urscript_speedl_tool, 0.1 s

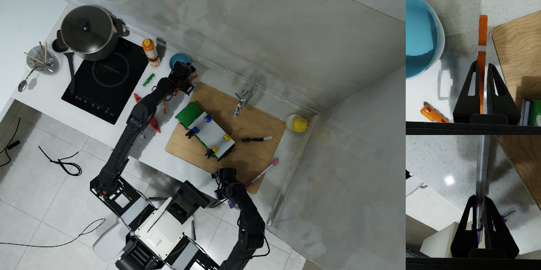R 116 1423 -44, 0 100 -4, 93 1 37, 9. L -61 1387 485, 34 87 36, 68 3 -73, 8. Camera 1458, 1 99 16, 100 -1 0

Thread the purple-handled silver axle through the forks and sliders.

speedl(in_tool([0.071, -0.077, 0.003, -0.04, 0.01, -0.60]), a=5) # right
rq_move(255) # right
speedl(in_tool([0.000, 0.000, 0.000, 0.00, 0.00, 0.00]), a=5) # left
rq_move(255) # left
